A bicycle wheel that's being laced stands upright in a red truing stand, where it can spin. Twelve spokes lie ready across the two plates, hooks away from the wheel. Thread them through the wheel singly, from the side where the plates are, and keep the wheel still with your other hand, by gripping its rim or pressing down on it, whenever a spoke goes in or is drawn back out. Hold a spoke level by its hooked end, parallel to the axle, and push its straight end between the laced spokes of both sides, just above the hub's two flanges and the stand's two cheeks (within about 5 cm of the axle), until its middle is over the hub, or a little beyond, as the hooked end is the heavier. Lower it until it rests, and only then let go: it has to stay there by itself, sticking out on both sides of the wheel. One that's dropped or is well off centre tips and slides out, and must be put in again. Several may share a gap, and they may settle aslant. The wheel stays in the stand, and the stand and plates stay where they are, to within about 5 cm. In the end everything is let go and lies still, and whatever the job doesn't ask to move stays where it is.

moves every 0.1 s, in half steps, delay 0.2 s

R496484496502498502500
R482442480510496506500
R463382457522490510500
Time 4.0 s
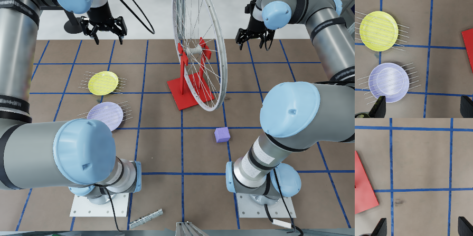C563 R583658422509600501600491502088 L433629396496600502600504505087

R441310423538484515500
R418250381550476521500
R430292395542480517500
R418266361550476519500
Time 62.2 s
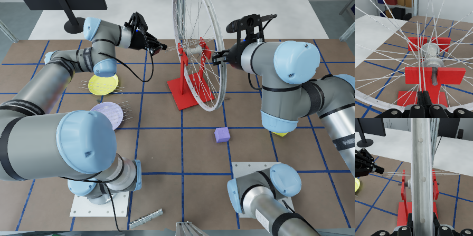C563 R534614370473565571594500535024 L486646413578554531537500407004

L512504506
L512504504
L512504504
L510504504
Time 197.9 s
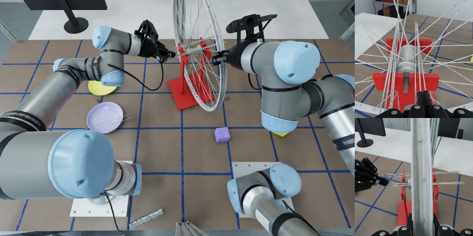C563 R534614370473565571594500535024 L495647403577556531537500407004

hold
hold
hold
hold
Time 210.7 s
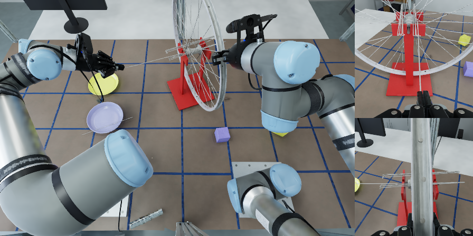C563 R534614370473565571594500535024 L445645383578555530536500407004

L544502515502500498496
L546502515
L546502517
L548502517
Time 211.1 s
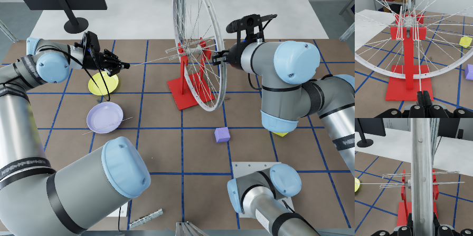C563 R534614370473565571594500535024 L450645384578555530536500407004

L548502517
L548502517
L544502515
L544504515
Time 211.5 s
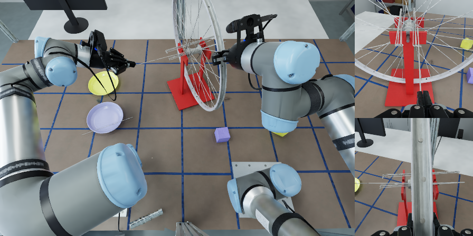C563 R534614370473565571594500535024 L456645387578555531536501407004

L544504515
L546504517
L546504517
L546502517
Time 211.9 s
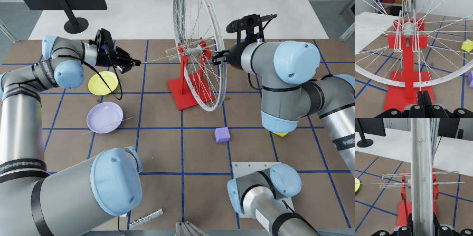C563 R534614370473565571594500535024 L462645389578554531536501407004

L548502517
L548502517
L544504515
L544504515
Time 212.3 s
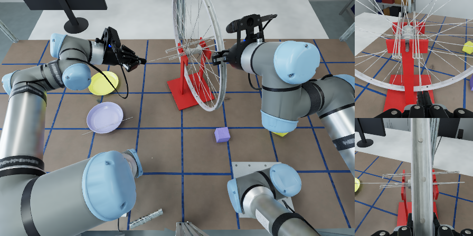C563 R534614370473565571594500535024 L467645391578554531536501407004

L544504515
L546504515
L546504515
L546504517
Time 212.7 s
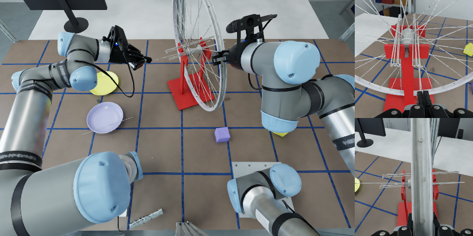C563 R534614370473565571594500535024 L472645393578554531536501407004

L546504517498498500496
L548504517
L544504515
L544502515
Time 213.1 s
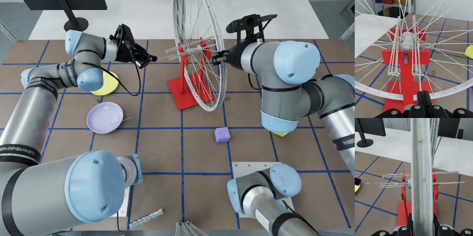C563 R534614370473565571594500535024 L477645395578554531536500407004

L544502515
L542502517
L542502515
L538502515
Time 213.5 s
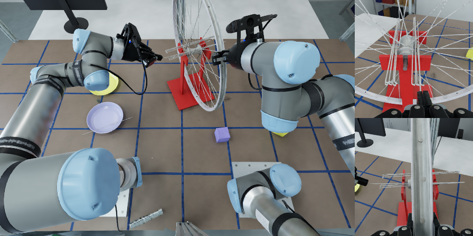C563 R534614370473565571594500535024 L483645396578555531537500407004

L536502513
L532502514
L530502512
L526500512
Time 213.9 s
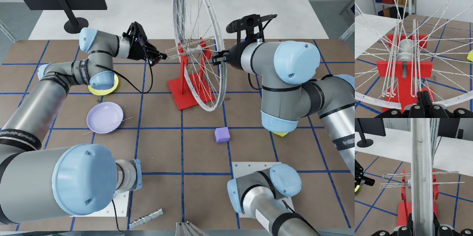C563 R534614370473565571594500535024 L487646398578555531537500407004

L524500510
L522500508
L520502508
L516502506
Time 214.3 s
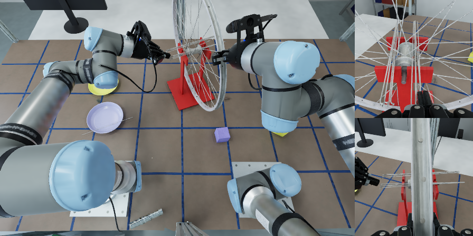C563 R534614370473565571594500535024 L491645400578555531537500407004

L514504506
L512504506
L512504506
L510504506
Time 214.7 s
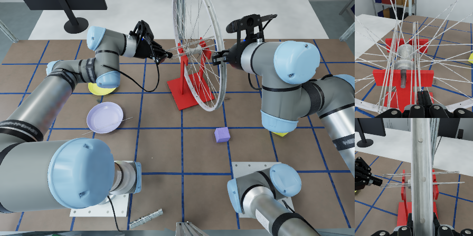C563 R534614370473565571594500535024 L492646400578555531537500407004

L510504506
L508504506
L508506506
L508506506
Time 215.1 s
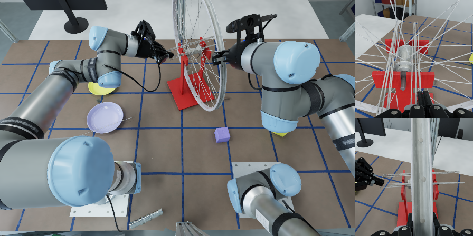C563 R534614370473565571594500535024 L493646401578555531537500407004

L508506506
L508504504
L508504504
L506504504
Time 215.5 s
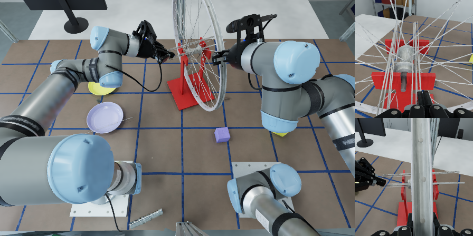C563 R534614370473565571594500535024 L494646401578555531537500407004

L504504504
L504506502498500502496
L502508502
L502508502498500504496
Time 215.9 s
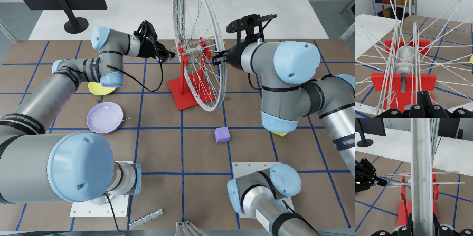C563 R534614370473565571594500535024 L495647402578555531537500407004

L502508502
L502506500
L502504500
hold
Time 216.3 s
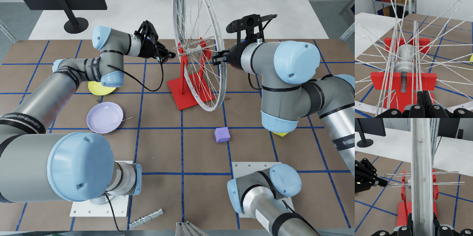C563 R534614370473565571594500535024 L495647402577556531537500407004

hold
hold
hold
hold
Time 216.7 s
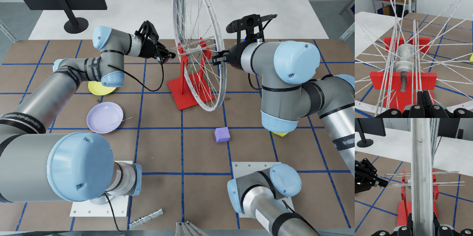C563 R534614370473565571594500535024 L495648402577556530537500407004

L500500500500500500514
L500500500500500500509
L500488500500500500509
L500476500500500500509
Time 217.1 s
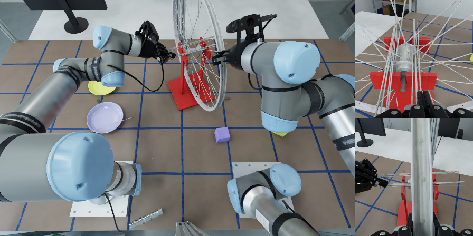C563 R534614370473565571594500535024 L495648402577556530537500407004

L500464500
L500454500
L500450500
L500458500
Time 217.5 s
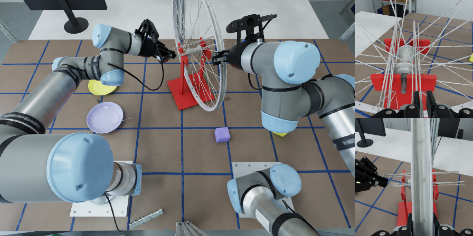C563 R534614370473565571594500535024 L495645402577556530537499407013

L500470500
L500482498
L500488498
L500494498
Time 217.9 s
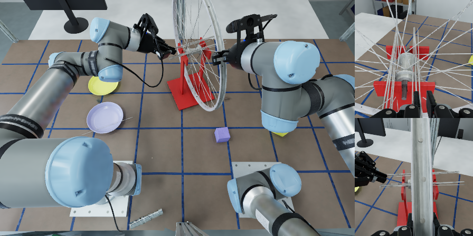C563 R534614370473565571594500535024 L495641402577556530537499407013

L500496500
hold
hold
hold
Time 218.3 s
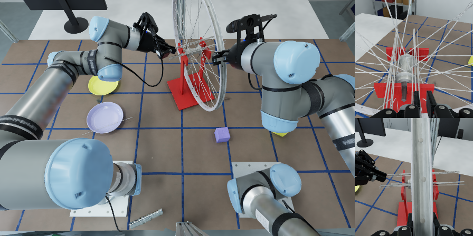C563 R534614370473565571594500535024 L495640402577556530537500407013

hold
L494504502
L476516510500498504500
L448536523500496508500
L413560537498494512500
L375588548498490516500
L337612554496490520500
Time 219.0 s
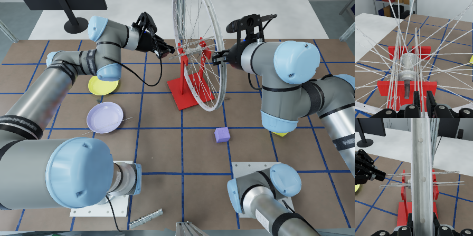C563 R534614370473565571594500535024 L492642403575558531538501407013

L303632551494488524500
L271650543492488526500
L316622527492490520500
L298630513490492520500
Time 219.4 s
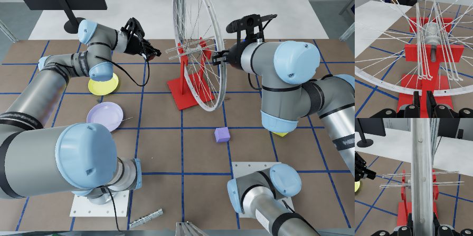C563 R534614370473565571594500535024 L468657411567565534542504409013

L280640493488492518500
L322614489490494514500
L300628469488496514500
L283638445486496512500
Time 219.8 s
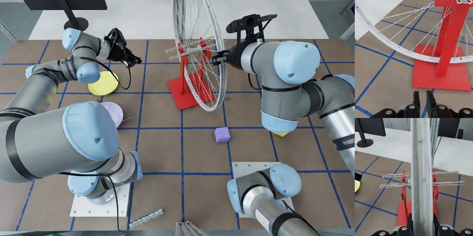C563 R534614370473565571594500535024 L447671412561571534545504411013

L325612451488498510500
L311622425486500508500
L304626399486500504500
L347602412488500502500
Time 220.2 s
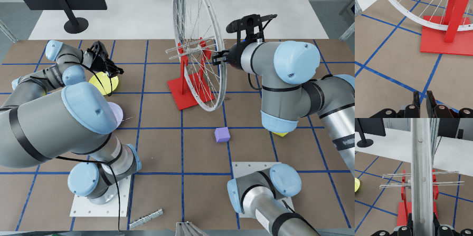C563 R534614370473565571594500535024 L421687406557576531546502411013

L340608388490502498500
L346608366490504494500
L346612342492504488500
L355608322496506484500
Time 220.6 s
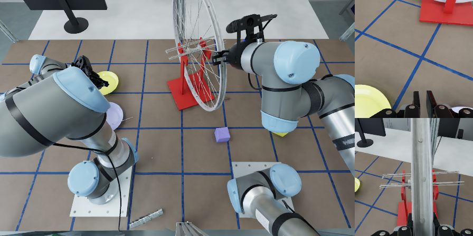C563 R534614370473565571594500535024 L403698395556578528545499411013

L375600312500506478500
L401586311504506476500
L427570319510506474500
L449556331514504472500
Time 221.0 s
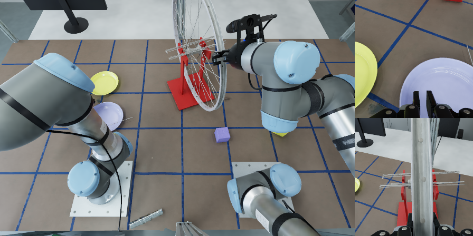C563 R534614370473565571594500535024 L384712372563574525543494410013

L470542348518502474500
L484530366520502474500
L494520388520500478500
L501512408520500480500
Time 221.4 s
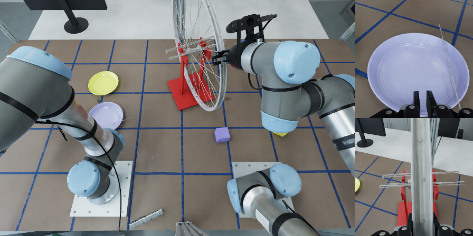C563 R534614370473565571594500535024 L378717354570566527541495409013

L505508430518500484500
L505504450514500488500
L506502468508500492500
L506502482504500494500
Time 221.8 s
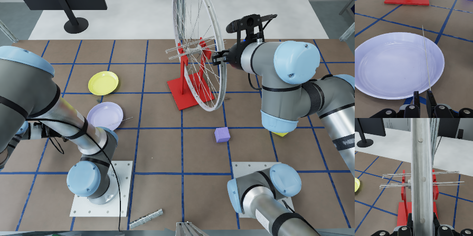C563 R534614370473565571594500535024 L378719344574558532540499408013

L504500490
L504500496
L504500498
hold
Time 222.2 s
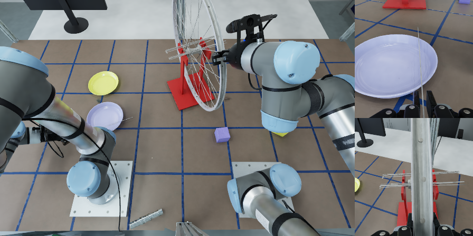C563 R534614370473565571594500535024 L378719342576556533540500408013

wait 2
L502512498
L500530498
L500540498
L498536500
L500526500
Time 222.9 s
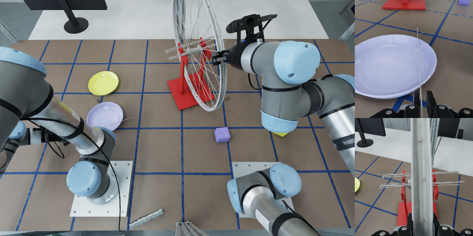C563 R534614370473565571594500535024 L379722342576556533540499408013

L498514500
L500508500
L498504500
L498502500
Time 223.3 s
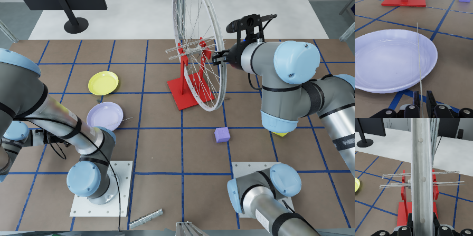C563 R534614370473565571594500535024 L379724342576556533540499408013

hold
hold
hold
L500498502500500502487
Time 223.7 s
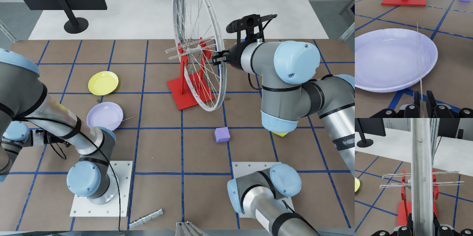C563 R534614370473565571594500535024 L379724342576556533540500408013

L500498502500500502487
L500498502500500500487
hold
L500500502500500500495
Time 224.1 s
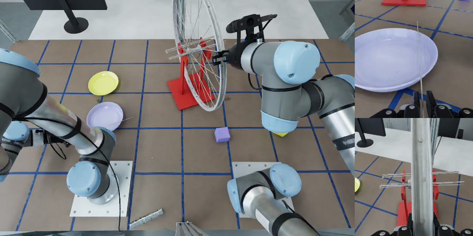C563 R534614370473565571594500535024 L379724342576556533540500409004

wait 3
L500486512
L503448542
L515386588498500504496
L544312637
L544332621
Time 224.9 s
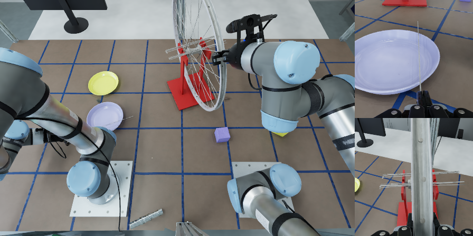C563 R534614370473565571594500535024 L379718347576557533540500409004

L590274645498502502496
L580326607
L634270618500504500496
L613322584
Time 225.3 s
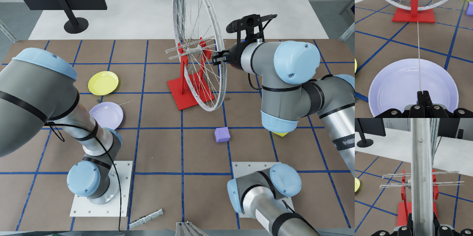C563 R534614370473565571594500535024 L387695363575558532540499408004

L667274584502504496496
L635326558
L679294547504504494496
L638344528504504496496
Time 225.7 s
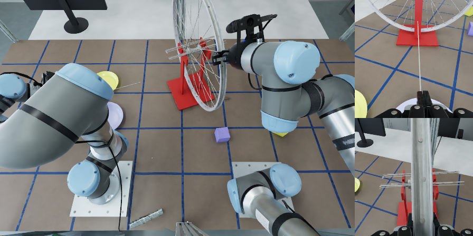C563 R534614370473565571594500535024 L401673372576557531539499408004

L656334516504504494496
L636362504504504494496
L602398498
L568434497
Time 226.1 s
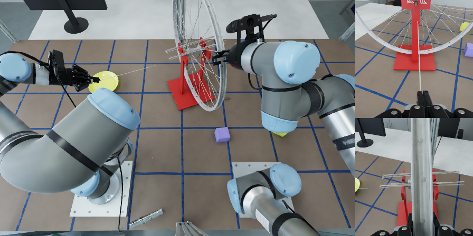C563 R534614370473565571594500535024 L421651376578555531537500407004

L538464497
L518482498
L508492498
L504496500
